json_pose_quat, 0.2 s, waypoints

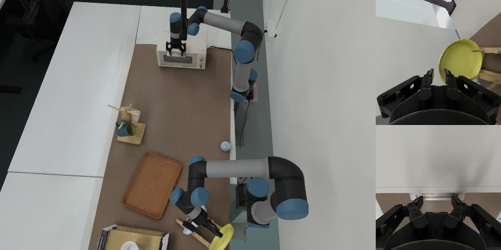R 536 -497 198, 1 17 -98, -100 2 0, 69. L 223 677 279, -72 48 -50, 42 -28 -87, 27. Camera 365 797 1663, 3 -45 -89, -100 -7 1
{"right": {"position": [0.536, -0.497, 0.198], "rotation": [0.063, -0.699, 0.710, 0.060], "gripper": 0.069}, "left": {"position": [0.223, 0.677, 0.279], "rotation": [0.441, -0.763, -0.409, 0.237], "gripper": 0.027}}

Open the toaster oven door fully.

{"right": {"position": [0.537, -0.458, 0.184], "rotation": [0.039, -0.701, 0.711, 0.042]}, "left": {"position": [0.224, 0.676, 0.281], "rotation": [0.436, -0.766, -0.410, 0.235]}}
